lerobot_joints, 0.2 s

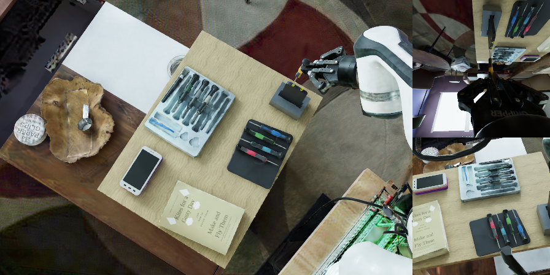R joints -89 5 44 -139 76 144 -123, 449 -322 499, 69 17 -71, -21 98 3, 11. Camera 331 192 1643, 16 -17 -97, -74 -68 0
{"j1.pos": -89.1, "j2.pos": 5.5, "j3.pos": 43.7, "j4.pos": -138.9, "j5.pos": 75.9, "j6.pos": 143.7, "j7.pos": -123.2, "grip.pos": 12}

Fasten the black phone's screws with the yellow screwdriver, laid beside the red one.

{"j1.pos": -89.2, "j2.pos": 5.8, "j3.pos": 43.6, "j4.pos": -138.7, "j5.pos": 75.4, "j6.pos": 143.4, "j7.pos": -123.6, "grip.pos": 0}
